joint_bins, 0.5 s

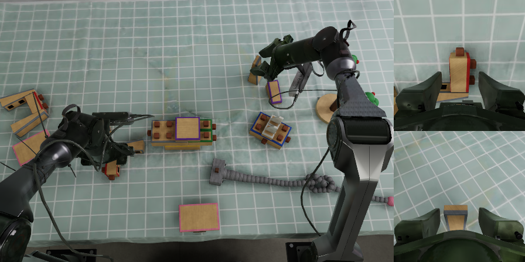R joints -3 129 -105 44 59 95, 520 -203 80, 31 56 -76, 88 -48 1, 57. L joints -20 94 -53 -1 54 -18, 261 202 42, 0 0 -100, 1 100 0, 58. Camera 3 -12 856, 38 -1 -93, -3 -100 0

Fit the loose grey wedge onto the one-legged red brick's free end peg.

128 128 128 128 128 128 146 128 128 128 128 128 128 149
